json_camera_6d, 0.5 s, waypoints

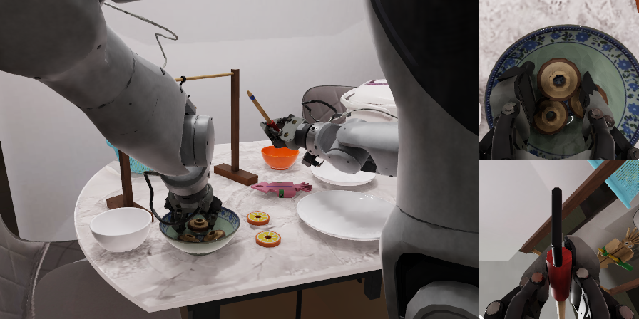R 67 -82 993, -70 -23 68, -53 80 -27, 7. L -81 124 776, 3 62 78, 100 3 -7, 44. Camera 407, 0 -95 -32
{"right": {"position": [0.067, -0.082, 0.993], "rotation": [0.486, 0.549, 0.680, -0.527, 0.805, -0.273], "gripper": 0.007}, "left": {"position": [-0.081, 0.124, 0.776], "rotation": [0.062, -0.785, 0.616, 0.997, 0.027, -0.066], "gripper": 0.044}}

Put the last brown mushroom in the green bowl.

{"right": {"position": [0.067, -0.083, 0.993], "rotation": [0.577, 0.387, 0.719, -0.425, 0.894, -0.140], "gripper": 0.000}, "left": {"position": [-0.080, 0.096, 0.765], "rotation": [0.060, -0.785, 0.617, 0.998, 0.027, -0.062], "gripper": 0.055}}
